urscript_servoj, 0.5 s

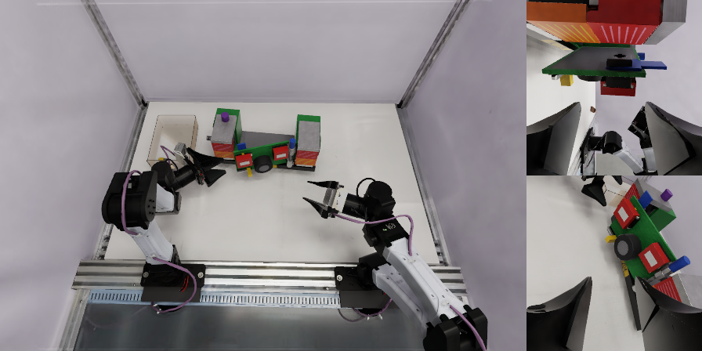R joints 20 38 21 9 -49 -39, 206 -112 210, 36 93 -9, 80 -26 54, 47. L joints 4 101 23 75 54 -88, 335 172 139, 65 -76 -4, 3 -2 100, 69. Camera -173 12 956, 50 1 -87, 2 -100 -1
servoj([0.3473, 0.6555, 0.3586, 0.1593, -0.8494, -0.6797]) # right
rq_move(120) # right
servoj([0.0682, 1.7705, 0.3963, 1.3159, 0.9438, -1.5374]) # left
rq_move(57) # left

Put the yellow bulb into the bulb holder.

servoj([0.1163, 0.6305, 0.4252, -0.2102, -0.8319, -0.9093]) # right
rq_move(118) # right
servoj([0.2180, 1.6742, 0.5105, 0.8753, 1.0649, -1.2217]) # left
rq_move(173) # left
